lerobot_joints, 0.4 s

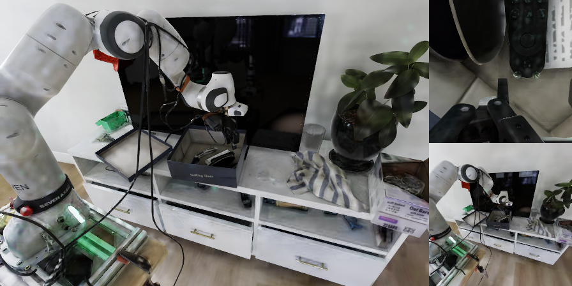R joints -20 50 -1 -95 -7 149 23, 635 -253 93, 2 -8 -100, 59 80 -5, 51. Camera -148 -642 714, 70 43 -57, 49 -87 -6
{"j1.pos": -20.1, "j2.pos": 50.0, "j3.pos": -0.7, "j4.pos": -94.6, "j5.pos": -7.1, "j6.pos": 148.9, "j7.pos": 22.9, "grip.pos": 58}

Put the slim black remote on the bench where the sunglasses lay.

{"j1.pos": -20.3, "j2.pos": 50.5, "j3.pos": -0.5, "j4.pos": -94.0, "j5.pos": -6.1, "j6.pos": 148.0, "j7.pos": 21.6, "grip.pos": 59}
